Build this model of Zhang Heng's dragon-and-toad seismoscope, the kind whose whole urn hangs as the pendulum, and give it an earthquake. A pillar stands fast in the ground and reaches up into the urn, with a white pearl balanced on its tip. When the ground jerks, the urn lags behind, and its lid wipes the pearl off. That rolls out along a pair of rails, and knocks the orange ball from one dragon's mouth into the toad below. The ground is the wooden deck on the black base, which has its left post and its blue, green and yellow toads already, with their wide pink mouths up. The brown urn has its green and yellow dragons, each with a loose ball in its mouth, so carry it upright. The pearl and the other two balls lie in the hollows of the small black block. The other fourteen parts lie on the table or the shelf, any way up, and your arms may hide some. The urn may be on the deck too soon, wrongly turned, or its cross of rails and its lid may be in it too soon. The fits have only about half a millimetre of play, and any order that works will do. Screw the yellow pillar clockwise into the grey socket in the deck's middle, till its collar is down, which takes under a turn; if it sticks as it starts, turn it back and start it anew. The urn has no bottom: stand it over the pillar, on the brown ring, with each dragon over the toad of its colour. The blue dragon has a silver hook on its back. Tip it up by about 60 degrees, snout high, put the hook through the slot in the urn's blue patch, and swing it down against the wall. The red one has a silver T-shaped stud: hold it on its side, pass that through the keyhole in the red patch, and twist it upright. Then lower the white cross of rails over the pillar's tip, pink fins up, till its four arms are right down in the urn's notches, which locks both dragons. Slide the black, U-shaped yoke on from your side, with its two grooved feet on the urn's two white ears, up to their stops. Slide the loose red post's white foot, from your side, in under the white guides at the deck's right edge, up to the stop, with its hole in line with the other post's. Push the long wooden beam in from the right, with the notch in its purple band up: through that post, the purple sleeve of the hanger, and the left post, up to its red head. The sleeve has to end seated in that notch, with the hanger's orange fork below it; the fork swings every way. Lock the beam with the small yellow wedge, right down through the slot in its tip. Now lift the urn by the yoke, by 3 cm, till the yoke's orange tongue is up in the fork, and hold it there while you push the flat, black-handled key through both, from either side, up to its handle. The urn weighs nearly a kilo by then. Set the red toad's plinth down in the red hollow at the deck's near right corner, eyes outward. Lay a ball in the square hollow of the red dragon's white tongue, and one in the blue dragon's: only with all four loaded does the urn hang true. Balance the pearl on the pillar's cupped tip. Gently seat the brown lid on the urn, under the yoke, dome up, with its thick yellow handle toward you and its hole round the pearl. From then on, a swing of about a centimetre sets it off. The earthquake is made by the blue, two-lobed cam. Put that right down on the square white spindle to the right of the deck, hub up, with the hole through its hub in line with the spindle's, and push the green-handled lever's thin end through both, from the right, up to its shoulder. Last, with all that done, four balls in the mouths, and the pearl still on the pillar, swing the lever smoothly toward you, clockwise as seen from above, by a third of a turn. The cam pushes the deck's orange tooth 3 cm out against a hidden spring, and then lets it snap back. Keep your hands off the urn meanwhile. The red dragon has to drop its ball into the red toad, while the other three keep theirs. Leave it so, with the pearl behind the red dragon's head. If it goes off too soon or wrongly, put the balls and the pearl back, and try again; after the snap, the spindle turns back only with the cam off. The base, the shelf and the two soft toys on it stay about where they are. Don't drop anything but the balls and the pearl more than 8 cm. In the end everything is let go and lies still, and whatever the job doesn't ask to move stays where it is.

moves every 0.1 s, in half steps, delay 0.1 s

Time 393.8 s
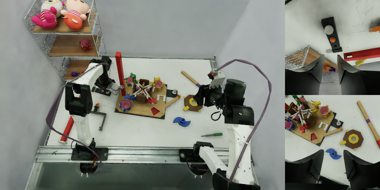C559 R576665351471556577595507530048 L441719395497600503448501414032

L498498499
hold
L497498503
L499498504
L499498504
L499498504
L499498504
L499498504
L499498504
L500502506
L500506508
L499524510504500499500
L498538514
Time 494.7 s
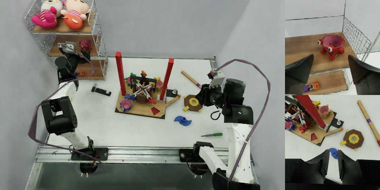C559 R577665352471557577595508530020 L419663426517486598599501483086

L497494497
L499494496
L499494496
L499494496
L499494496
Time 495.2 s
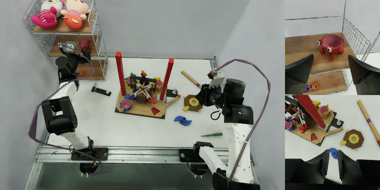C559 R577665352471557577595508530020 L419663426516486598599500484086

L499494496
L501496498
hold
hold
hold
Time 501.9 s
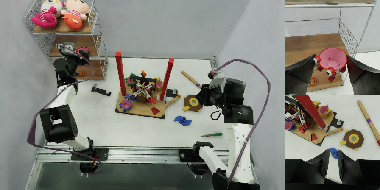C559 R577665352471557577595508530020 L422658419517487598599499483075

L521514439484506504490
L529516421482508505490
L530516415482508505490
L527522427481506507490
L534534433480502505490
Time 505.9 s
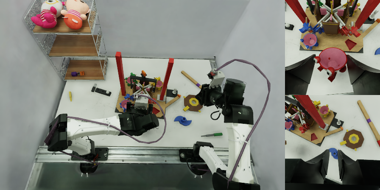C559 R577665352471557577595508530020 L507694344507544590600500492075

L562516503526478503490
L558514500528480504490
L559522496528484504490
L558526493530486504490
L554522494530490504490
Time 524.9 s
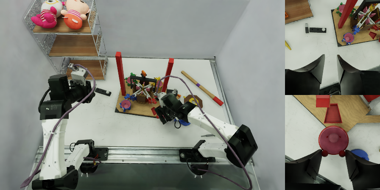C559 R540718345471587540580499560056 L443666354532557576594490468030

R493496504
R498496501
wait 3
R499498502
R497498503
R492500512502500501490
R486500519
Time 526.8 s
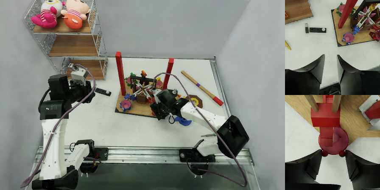C559 R534721352470587540580499560056 L443666354532557576594490468030

R485492525
R485494523
R486494521
R489494518
R492494514
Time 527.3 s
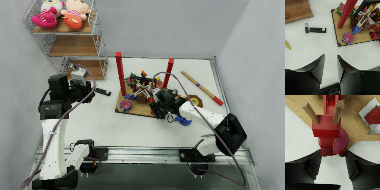C559 R533721354470586541580499560056 L443666354532557576594490468030

R492494514
R492494512
R492494512
R495494511
R496494507
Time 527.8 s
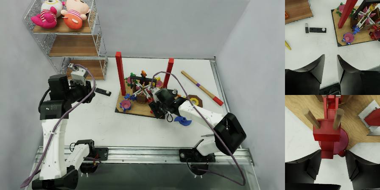C559 R532721355469586542580499560056 L443666354532557576594490468030

R498494506
R499494504
R499496502
hold
hold
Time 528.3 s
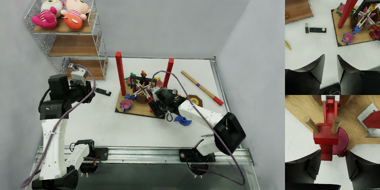C559 R531721356469585542580500560056 L443666354532557576594490468030

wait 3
R500502500
R500504500498500501490
R499510502
R501514502
R500516500
R501518496
R502518494
R503522490
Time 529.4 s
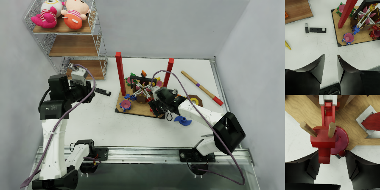C559 R531721357468584543580500560056 L443666354532557576594490468030

R505522489
R506524487494500498490
R506522487494500498490
R508522488494500498490
R508522486492500498490
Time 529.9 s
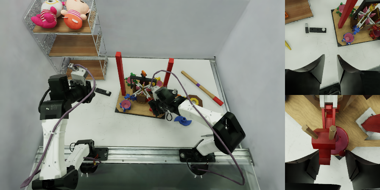C559 R531721358467584544580500560056 L443666354532557576594490468030

R508522486492498498490
R506520487494500498490
R505516489
R505516489
R505516489495500496490
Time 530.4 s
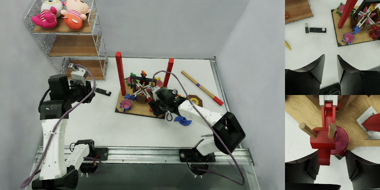C559 R531721357467584544580500560056 L443666354532557576594490468030

R505516489495498496490
R505516489495500496490
R505516489495500496490
R505516489495500496490
R505516491495500496490
R505516489495500496490
R505516489495498496490
R507516490495500496490
R505514489495500496490
R505512491494500498490
R505510491494500498490
R504506493494500498490
R502504492494500498490
R502500492494500498490
R502498492
R503498490
R505496491
R505496489
R505496489
R505498489
R505498489
R505496489
R505498489
R505498489
R505498491
R501494496
R500492500
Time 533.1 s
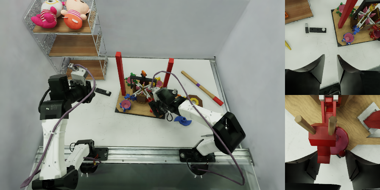C559 R532722356468586541580501560056 L443666354532557576594490468030

R497492503
R497492503
R499494504
R499494504
R499494504
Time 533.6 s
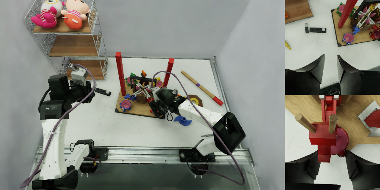C559 R532722356468586540580501560056 L443666354532557576594490468030

R499494504
R499494504
R499494504
R499496504
R497496503
R496498505
R496498505
R498498506
R499500504
R499502504501500498490
R501502504499500498490
R501504504497500495490
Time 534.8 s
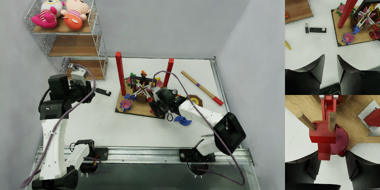C559 R532721355468586540580502560056 L443666354532557576594490468030

R498504506
R498508506
R498514506
R499516504
R499516504
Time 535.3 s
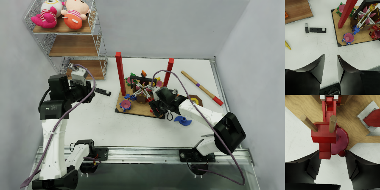C559 R532721355469586540580502560056 L443666354532557576594490468030

R499514504
R499514504
R499514504
R499512504
R499508504
R499508504
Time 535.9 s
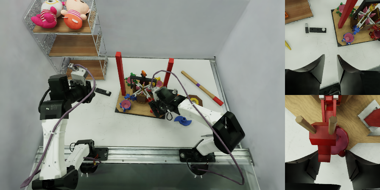C559 R532721355469587539580501560056 L443666354532557576594490468030

R499508504
R499508504
hold
R501496498
R501494498
R501494498
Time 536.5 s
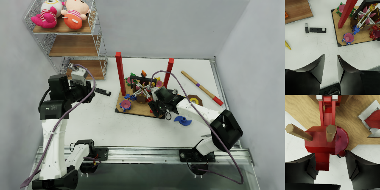C559 R532723356471587539580501559056 L443666354532557576594490468030

R501494498
R501494498
R501494498
R501494498
R501496498
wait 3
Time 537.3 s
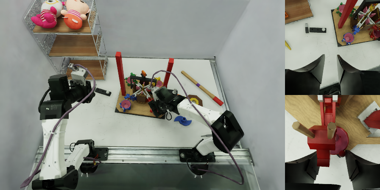C559 R532722356470587540580501559056 L443666354532557576594490468030

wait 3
R500502500
R500504500
R500506500500498500490
R501508498
R501508498
R500506500
R500504500
hold
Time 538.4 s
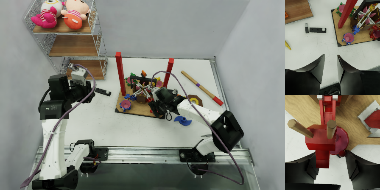C559 R532723356470587540580501560056 L443666354532557576594490468030

hold
R500502500
R500500500
R500500500500500500530
R500500500500500500530
R500500500500500500528
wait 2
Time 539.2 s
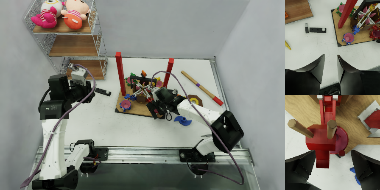C559 R532723356470587540580501560085 L443666354532557576594490468030

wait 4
R501498498
R501498496
R507490490498500499500
R513482483497502497500
R517466476
R521454471
R517452476498502499500
R511454484
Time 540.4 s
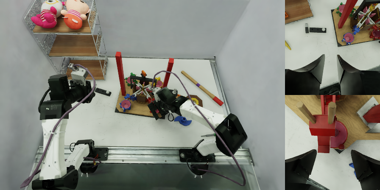C559 R534719353470587540580501560085 L443666354532557576594490468030

R505468491
R502480494
R501488496
R501488498
R500488500
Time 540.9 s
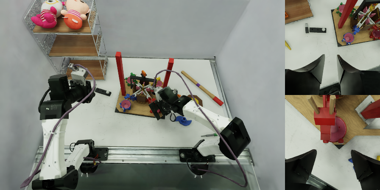C559 R535716352470587539580500560085 L443666354532557576594490468030

R498488501
R500494500
hold
hold
hold
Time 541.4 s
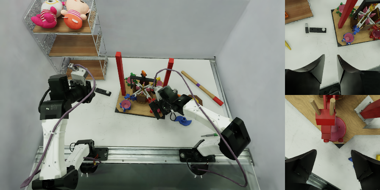C559 R535714352470587539580501559085 L443666354532557576594490468030

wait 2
R504498495 L495498509503504505500
R508496492500498500500 L492498521506508510500
R527488477499498498500 L479504552512516524508
R544482461497498495500 L466504582519522536508
R571468447494496490500 L447514614524528548506
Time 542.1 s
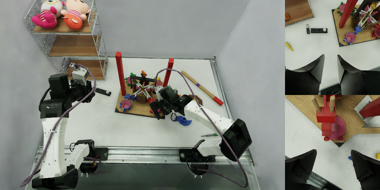C559 R536711350469586540581501559085 L442667357531558576593497464037

R594462439492496483500 L435522635526532555500
R626466450489494472475 L425526641529536560500
R641468463487492465475 L421528642530540563500
R661476483483492458482 L418526635532542563500
R668486493478490454500 L416530634532544563500
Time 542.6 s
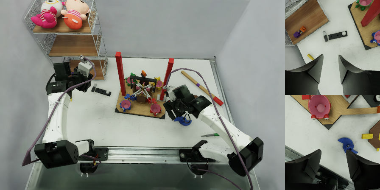C559 R558701346480589541582493556060 L429680381526564572582526448038

R668494500469488454500 L414536629532544563500
R663498504464486459500 L410538626532546563500
R650500530462484466500 L409544618532546563500
R641500552462482473500 L410548614532546563500
R637508574466480482500 L410556606530546563500
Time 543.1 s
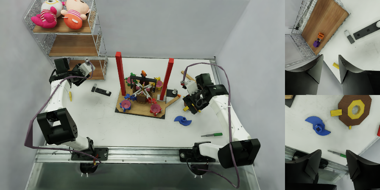C559 R588697352501596526582485555060 L412696402521566572555553435038

R636516586466480486500 L410564599528548564500
R642532578469482493500 L416568591524542557500
R644542570470482496500 L424570585521538550500
R646556549471482500500 L451554578519530536500
R646562535472484503500 L473540573518522526500
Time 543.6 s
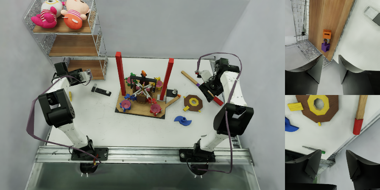C559 R617701371506599512581488558060 L397718415518569570523567429038

R631566520474486505500 L491516560514516516500
R618566510477488506500 L500500550514510510500
R586562505482488505500 L501488534511508505500
R563558503486490506500 L504484524509506505500
R537560502488490505500 L505486518507506504500
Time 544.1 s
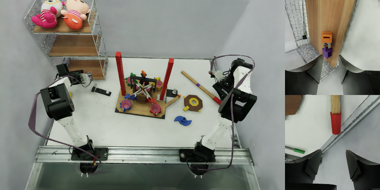C559 R640712376504600504580494560060 L395722421517567572516571431038

R524564503491492504500 L506488514506506502500
R512560495490494506500 L507490512504504501500
R505558489490494506500 L507490512
R501550482488496505500 L507492510
R499542481488496505500 L507496506
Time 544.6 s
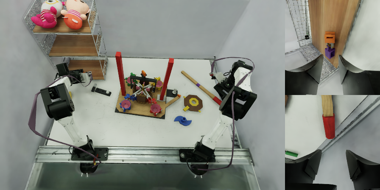C559 R643718378504600503579495562060 L395721423517566573514572432038

R500534484490496506500 L506500502
R500532484490496506500
R499532483490496506500
R499532483490498506500
R498528485490498506500
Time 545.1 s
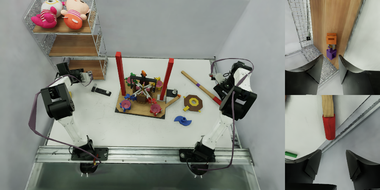C559 R643720377503600501578496562060 L396721423518565573514572432038

R499520489493498504500
R498508493
R497498495
R499496498
R498494499
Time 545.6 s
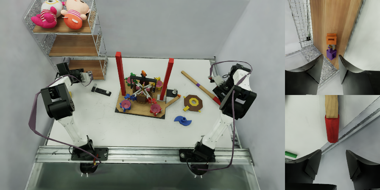C559 R643723376502600498577500563060 L396721423518565573514572432038

R498494499
R498494499
R498494499
R498494499
R498494499
R500494500
R499494502
R499494502
R501496502
R501496502
R501496502 L499502502
R501496502 L499504504
R501496502 L503510513
R501496502 L505514520499498502500
R501496502 L506516531
R501496502 L507516535
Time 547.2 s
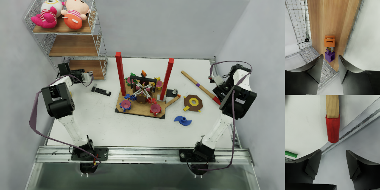C559 R643723376501600498577500563060 L398724425520566572513571431038

R501496502 L500514535501494504500
R499496502 L495512532501492504500
L490510526501490502500
L489508524501490502500
L486506519500490500500
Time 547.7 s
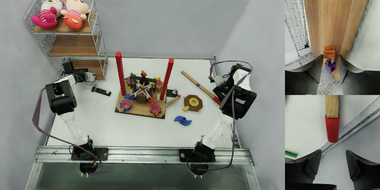C559 R643723376501600498577500563060 L400728430520566572511571431038

L486504519500490500500
L488500513500490500500
L487498509499490502500
L488498505499492502500
L488496505501492502500
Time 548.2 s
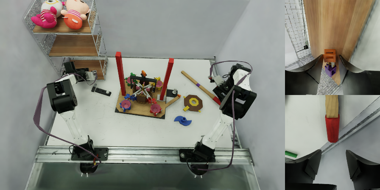C559 R643723376501600498577500563060 L400729432520567572511571431038

L486496504499492502500
L486496504499492502500
L489498503500492500500
L492500500
L496502499
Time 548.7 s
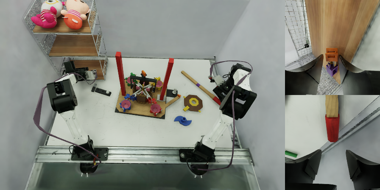C559 R643722376502600498577500563060 L399728433517566573513572431038

hold
hold
hold
hold
L500502500500502500462
